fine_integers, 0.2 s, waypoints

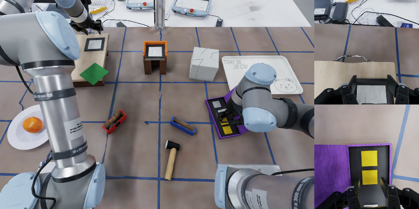R 323 -302 41, 0 0 -100, -20 98 0, 44. L 766 359 156, 47 4 -88, 8 -100 0, 62. Camera 4 -2 725, 49 2 -87, 2 -100 -1
32254,-30174,4126,-3149,31253,-28,4394,76619,35940,15577,-30259,-1190,-7518,6230

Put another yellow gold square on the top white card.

32221,-30156,2966,-3151,31270,-9,4386,76619,35940,15577,-30300,-1189,-7480,6174
